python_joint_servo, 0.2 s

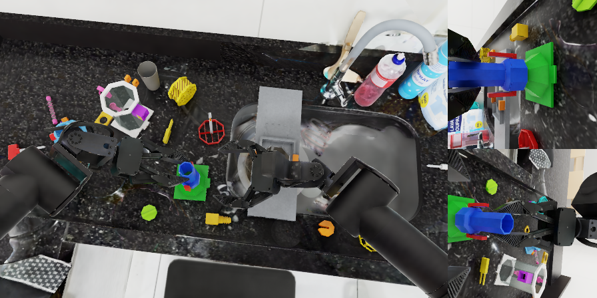R joints -24 -34 56 -98 -14 7 40, 342 97 120, 2 90 -44, 100 1 8, 103. L joints -7 59 -31 -97 -155 5 60, 339 164 121, 0 -86 -51, 100 1 -1, 34. Camera 160 48 884, 31 4 -95, 12 -99 0
right.servo_j([-0.416, -0.589, 0.972, -1.703, -0.253, 0.124, 0.703])
right.gripper.move(0.103)
left.servo_j([-0.127, 1.037, -0.548, -1.698, -2.709, 0.090, 1.040])
left.gripper.move(0.034)

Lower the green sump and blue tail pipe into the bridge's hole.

right.servo_j([-0.372, -0.761, 0.928, -2.006, -0.225, 0.230, 0.599])
left.gripper.move(0.019)
